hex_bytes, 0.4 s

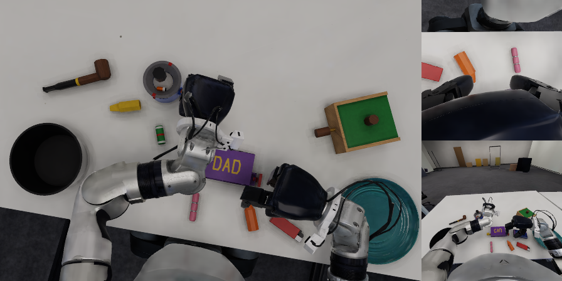R 88 645 -58, -52 80 -29, -85 -44 31, 45, tips -21 54 120, -23 114 120, -53 46 56. L 0 664 131, -6 100 5, 47 -2 88, 35, tips 9 63 124, 15 114 123, 51 52 62. Camera 751, 0 99 10, 100 0 0

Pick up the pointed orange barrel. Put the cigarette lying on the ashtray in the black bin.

8527EB85AA817956838F48008008008008008008008008007EC8388FD87190E83AA8B800800800800800800800800800
